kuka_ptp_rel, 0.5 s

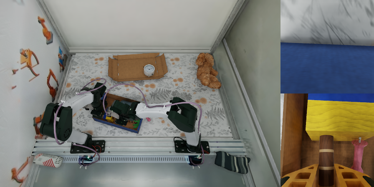R joints 72 113 76 -25 0 -7, 158 128 49, 16 43 -89, 97 -24 6, 16. L joints -18 84 45 -52 2 -91, 205 241 27, -3 -4 -100, 97 -26 -2, 49. Camera -179 -1 946, 50 0 -87, 0 -100 0

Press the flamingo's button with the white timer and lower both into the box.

R: PTP_REL {A1 0.05, A2 0.25, A3 0.38, A4 0.54, A5 -0.18, A6 -0.53}
R: GRIP(0.0)
L: PTP_REL {A1 0.10, A2 -0.11, A3 0.28, A4 -0.30, A5 4.43, A6 1.06}
L: GRIP(4.5)
